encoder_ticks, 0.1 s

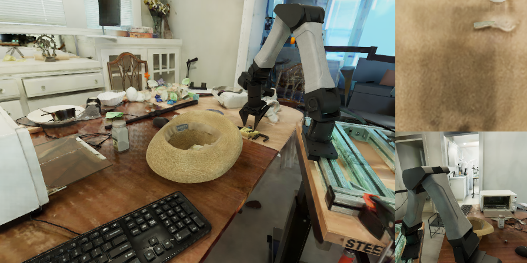R joints -50 122 61 -19 18 61, 216 -279 19, -12 -32 -94, -92 38 -1, 51. Camera 169 671 389, 27 -87 -41, -95 -32 5
1479,3435,2742,1829,2247,2743,51

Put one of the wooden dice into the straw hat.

1480,3437,2741,1830,2248,2740,50
